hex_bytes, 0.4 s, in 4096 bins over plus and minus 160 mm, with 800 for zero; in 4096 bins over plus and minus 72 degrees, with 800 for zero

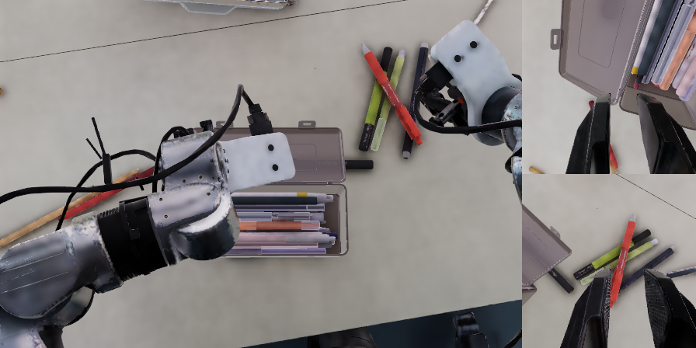R 182 715 245, -42 76 50, 74 -3 67, 24. L -53 761 154, 3 99 15, 22 14 -96, 19. Camera 844, 0 98 21, 100 0 0

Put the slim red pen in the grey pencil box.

8258067FB8097E87F6B7352362C92978A86369BC47
